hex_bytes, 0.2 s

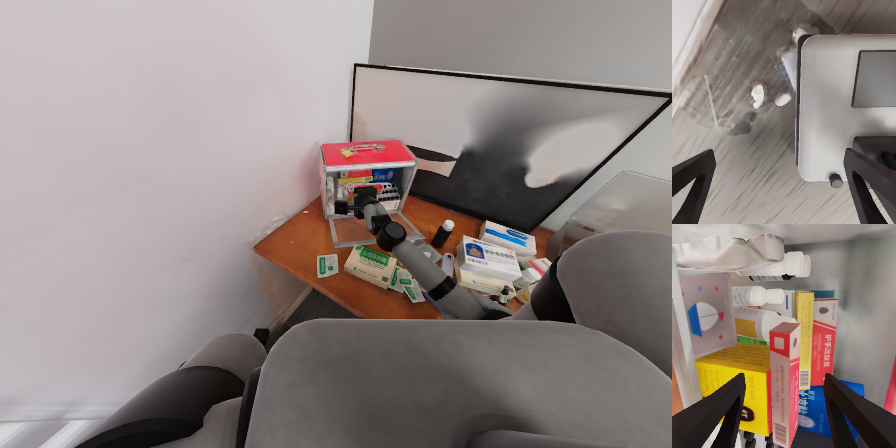R 81 425 554, -26 34 91, -3 -94 34, 54. L -229 756 76, 0 100 9, 100 0 -1, 89. Base. Camera 569, 0 72 70, 100 -1 0

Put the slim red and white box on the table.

80080B7FF7F48037FF633800800800800800800034800800800
